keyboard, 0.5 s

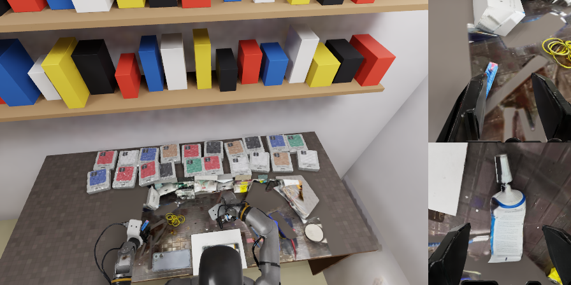R 69 1019 417, 9 99 5, -42 -1 91, 66. L -313 1009 353, 10 58 81, 99 -1 -12, 38. Camera 1079, 0 77 64, 100 0 0

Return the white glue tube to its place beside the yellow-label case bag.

R> d2 q1 l1
